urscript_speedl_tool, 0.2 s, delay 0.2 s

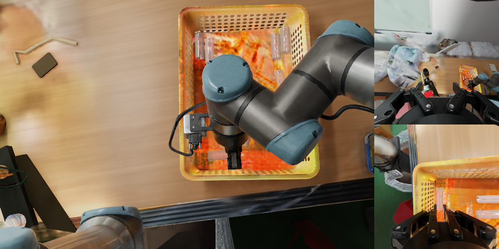R -21 848 63, 1 95 -30, -5 30 95, 21. L -505 199 -36, -3 88 47, 99 -4 14, 88. Camera 906, -15 98 15, 99 15 0

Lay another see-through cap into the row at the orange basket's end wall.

speedl(in_tool([0.014, 0.052, -0.017, -0.08, 0.04, 0.41]), a=5) # right
rq_move(255) # right
speedl(in_tool([0.000, 0.000, 0.000, 0.00, 0.00, 0.00]), a=5) # left
rq_move(0) # left
